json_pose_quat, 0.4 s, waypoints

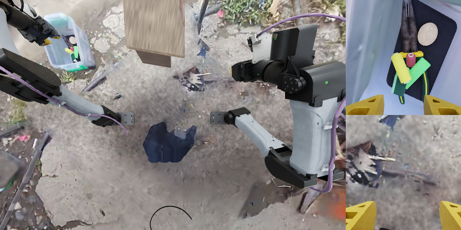R 200 -261 244, 41 10 -91, 24 -97 1, 52. L 367 528 136, 10 12 -99, 54 -84 -5, 29. Camera 47 -6 725, -4 0 -100, -1 -100 0
{"right": {"position": [0.200, -0.261, 0.244], "rotation": [0.024, -0.969, -0.120, -0.213], "gripper": 0.052}, "left": {"position": [0.367, 0.528, 0.136], "rotation": [0.043, -0.957, -0.279, -0.067], "gripper": 0.029}}

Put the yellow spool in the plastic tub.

{"right": {"position": [0.200, -0.261, 0.245], "gripper": 0.053}, "left": {"position": [0.304, 0.487, 0.212], "rotation": [0.044, -0.958, -0.269, -0.092]}}
